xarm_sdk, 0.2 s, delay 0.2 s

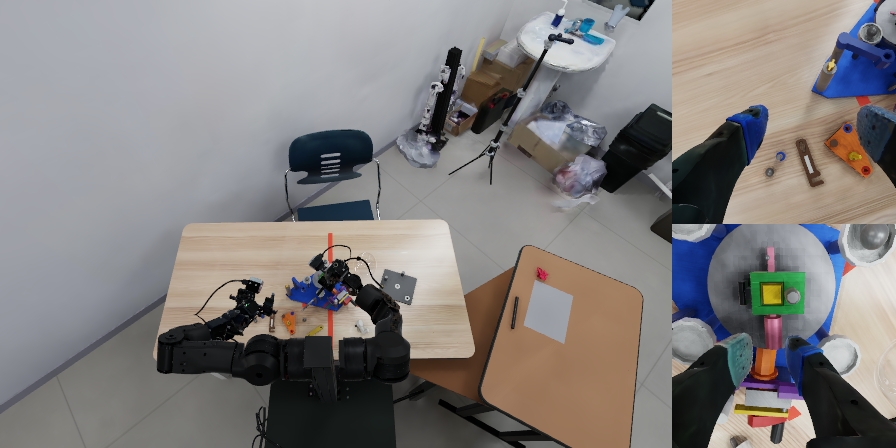R 356 4 87, 20 18 -96, 79 -61 5, 20. L 269 222 203, 71 -25 -66, -33 -94 0, 57. Camera -172 -30 1359, 53 0 -85, -1 -100 -1
right.set_servo_cartesian([355.8, 4.4, 87.0, 177.3, -15.3, 52.8])
right.set_gripper_position(184)
left.set_servo_cartesian([268.6, 222.4, 202.6, -180.0, -48.9, -19.4])
left.set_gripper_position(518)

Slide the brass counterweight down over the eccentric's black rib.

right.set_servo_cartesian([340.4, -21.5, 133.3, 175.8, -19.9, 49.3])
right.set_gripper_position(191)
left.set_servo_cartesian([269.2, 234.6, 186.3, -186.0, -41.6, -3.2])
left.set_gripper_position(630)
